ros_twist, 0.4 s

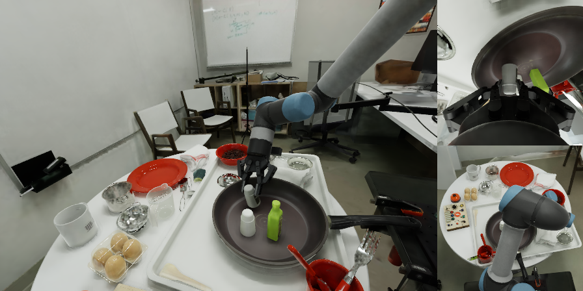R 532 -81 83, 9 64 -76, -94 32 15, 36. Camera 443 386 473, 33 -83 -44, -94 -33 -8

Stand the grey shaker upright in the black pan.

twist: {linear: {x: -0.028, y: -0.009, z: 0.005}, angular: {x: 0.15, y: -0.24, z: -0.10}}
gripper: {position: 0.000}
